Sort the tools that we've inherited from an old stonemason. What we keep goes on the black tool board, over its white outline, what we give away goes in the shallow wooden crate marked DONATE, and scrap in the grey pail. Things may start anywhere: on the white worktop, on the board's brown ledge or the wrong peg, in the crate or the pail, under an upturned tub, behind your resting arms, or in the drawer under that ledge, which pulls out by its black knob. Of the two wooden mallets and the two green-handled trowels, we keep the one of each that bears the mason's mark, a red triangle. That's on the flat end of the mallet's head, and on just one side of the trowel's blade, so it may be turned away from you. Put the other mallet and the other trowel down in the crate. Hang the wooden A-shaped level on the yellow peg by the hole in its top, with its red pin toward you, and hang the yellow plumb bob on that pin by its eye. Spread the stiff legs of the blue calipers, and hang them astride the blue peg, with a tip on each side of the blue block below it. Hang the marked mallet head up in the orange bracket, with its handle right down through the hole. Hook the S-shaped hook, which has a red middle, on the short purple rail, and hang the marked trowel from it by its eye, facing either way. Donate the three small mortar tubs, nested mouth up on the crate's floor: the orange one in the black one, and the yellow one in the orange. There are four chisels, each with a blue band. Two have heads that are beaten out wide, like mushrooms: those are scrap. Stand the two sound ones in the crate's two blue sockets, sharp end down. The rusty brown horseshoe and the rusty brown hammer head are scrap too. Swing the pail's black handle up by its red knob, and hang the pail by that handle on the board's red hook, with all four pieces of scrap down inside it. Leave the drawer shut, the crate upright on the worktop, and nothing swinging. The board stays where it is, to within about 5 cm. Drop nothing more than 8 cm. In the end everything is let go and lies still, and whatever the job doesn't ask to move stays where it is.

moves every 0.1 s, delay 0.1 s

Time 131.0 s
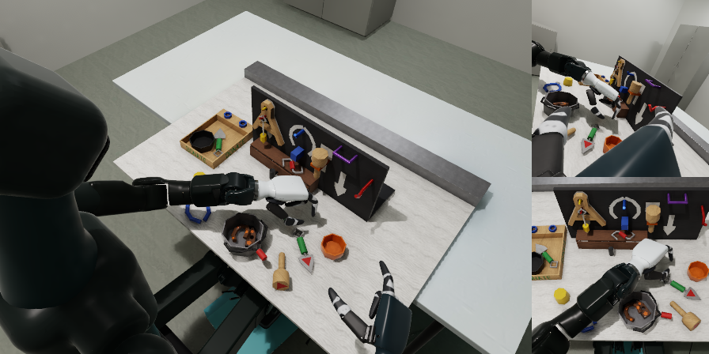C550 R546669328467506594587464533095e502697238 L529715391544578456587474542026e423697397

L510497476492502500500
L511498478492501501500
L512497478493501501500
L511495478494502500500
L508495485495501500500
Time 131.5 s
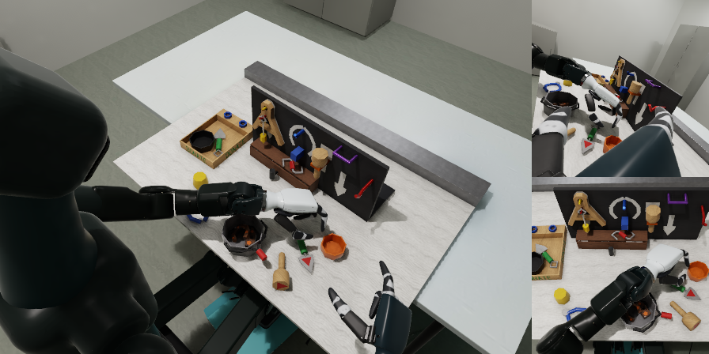C550 R546669328467506594587464533095e502697238 L533714379543573446588479542026e428697391

L506501491497500500500
L505504493
L504506494
L503506494498500500500
L503506494
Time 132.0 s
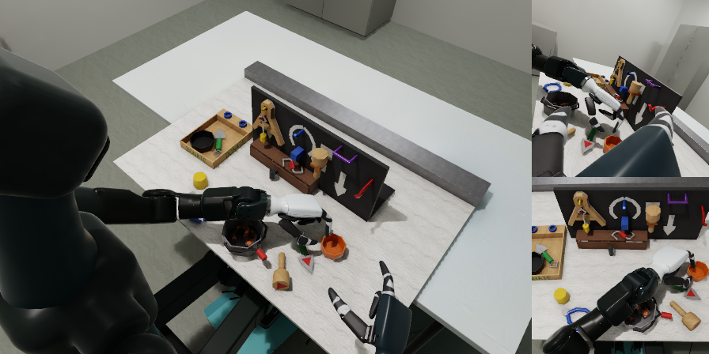C550 R546669328467506594587464533095e502697238 L536715376543570443588481543026e430697388

L503506494
L503507494
L502505495
L500503497e501497502
Le501497504
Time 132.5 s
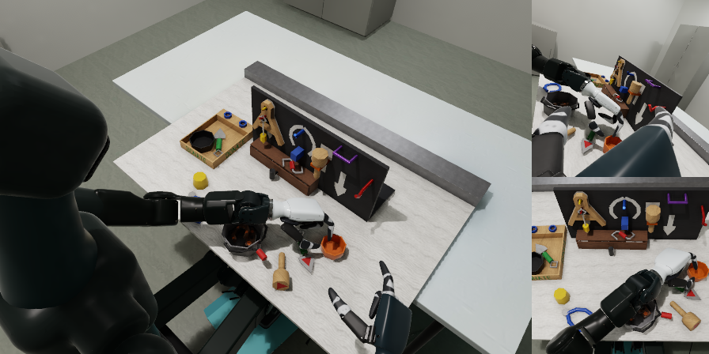C550 R546669328467506594587464533095e502697238 L537717374543569442588481543026e431697386

hold
L501499502
L501498501
L501498500
hold
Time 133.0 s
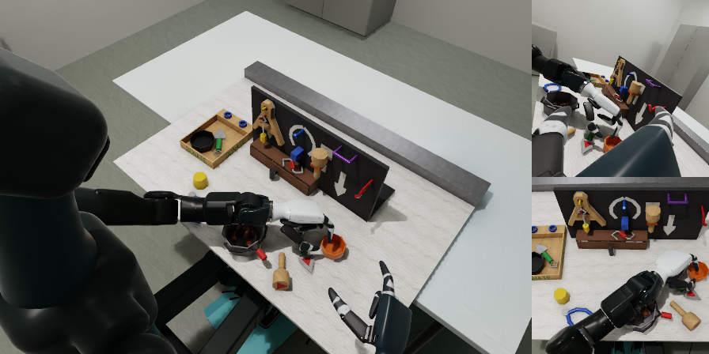C550 R546669328467506594587464533095e502697238 L537718373543569442588481543026e431697387

hold
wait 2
L501507498
L502514495
L502518494
L503515491
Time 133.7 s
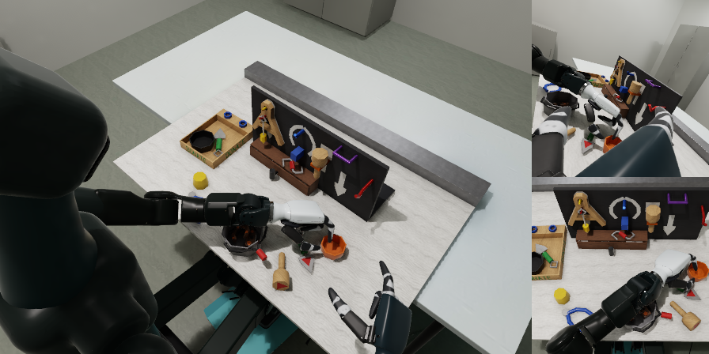C550 R546669328467506594587464533095e502697238 L538720374544569443588480544026e432697386

L502511493
L501508494
L500504496
L500503496e501497503
L500502497500501501475e501497503
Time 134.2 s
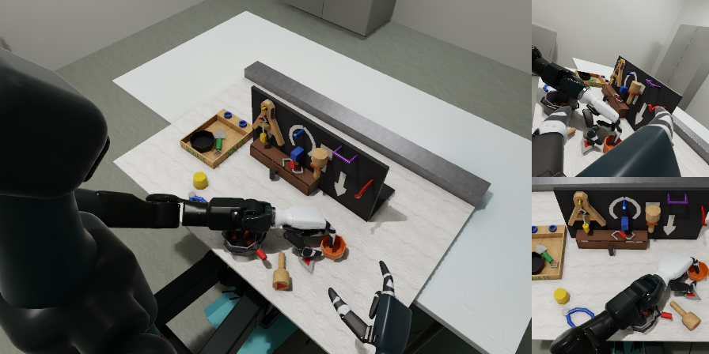C550 R546669328467506594587464533095e502697238 L539723371544569442588481543026e433697384

L499503499501501501475
hold
hold
hold
hold
